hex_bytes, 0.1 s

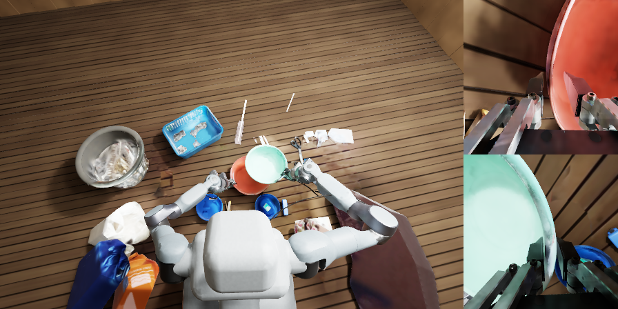R 302 1288 418, -27 94 23, 72 35 -60, 15. L 2 1442 405, 43 88 21, 75 -48 44, 25. Camera 1517, -1 92 40, 100 1 0

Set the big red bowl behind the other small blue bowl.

800800800800800800FFF8008008007FF806803FFF
